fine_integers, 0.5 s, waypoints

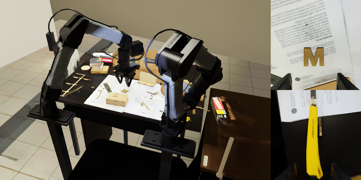R 180 -301 69, 5 38 -92, 99 -13 0, 38. L 300 25 57, -1 0 -100, -31 -95 0, 50. Camera -636 -347 712, 78 26 -57, 32 -95 0
18008,-30122,6918,-21446,-18802,-4238,3790,30013,2521,5717,31022,-4903,-172,5043

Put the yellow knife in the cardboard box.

17966,-28700,1962,-21431,-18829,-4325,3908,29703,2740,366,31057,-4909,-256,4902
